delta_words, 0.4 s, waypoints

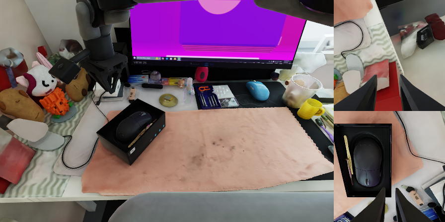R -151 270 344, -3 100 -6, -83 1 56, 13. L -312 221 127, 0 100 1, -34 1 -94, 29. Base. Camera 444, 0 72 69, 100 0 0

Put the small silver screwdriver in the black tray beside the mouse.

done
